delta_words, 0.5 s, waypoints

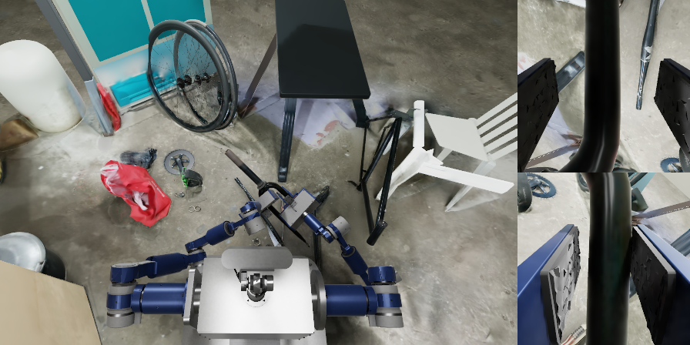R 123 1151 616, -46 39 80, 65 -46 60, 27. L 53 1185 570, 25 86 45, -75 46 -47, 55. Camera 1584, 1 85 53, 100 -2 0

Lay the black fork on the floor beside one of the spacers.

R close 27 L right 4 down 13 away 4 tipaway 0 close 5
